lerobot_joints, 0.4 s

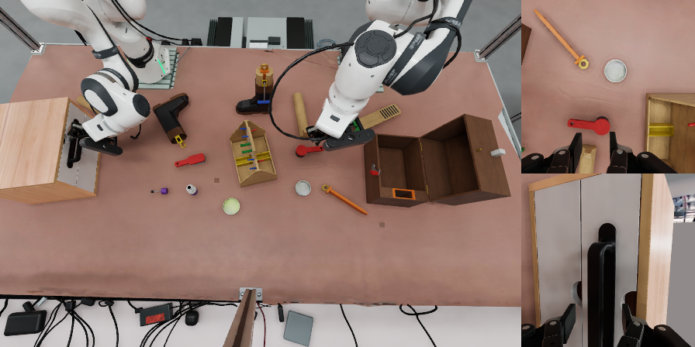R joints -1 8 13 -142 -74 111 58, 454 -649 165, 13 -87 -47, 7 -47 88, 54. L joints -9 7 -22 -110 3 117 -48, 499 222 286, 0 0 -100, 25 -97 0, 33. Camera 836 32 936, -32 -1 -95, -2 100 0
{"right_j1.pos": -1.1, "right_j2.pos": 8.3, "right_j3.pos": 12.8, "right_j4.pos": -142.3, "right_j5.pos": -73.7, "right_j6.pos": 111.0, "right_j7.pos": 57.5, "right_grip.pos": 61, "left_j1.pos": -9.4, "left_j2.pos": 7.4, "left_j3.pos": -22.2, "left_j4.pos": -110.2, "left_j5.pos": 3.0, "left_j6.pos": 116.7, "left_j7.pos": -47.9, "left_grip.pos": 37}

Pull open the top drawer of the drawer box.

{"right_j1.pos": -2.4, "right_j2.pos": 8.7, "right_j3.pos": 11.9, "right_j4.pos": -142.5, "right_j5.pos": -74.7, "right_j6.pos": 113.7, "right_j7.pos": 57.7, "right_grip.pos": 62, "left_j1.pos": -9.4, "left_j2.pos": 7.4, "left_j3.pos": -22.2, "left_j4.pos": -110.2, "left_j5.pos": 3.0, "left_j6.pos": 116.7, "left_j7.pos": -47.9, "left_grip.pos": 37}
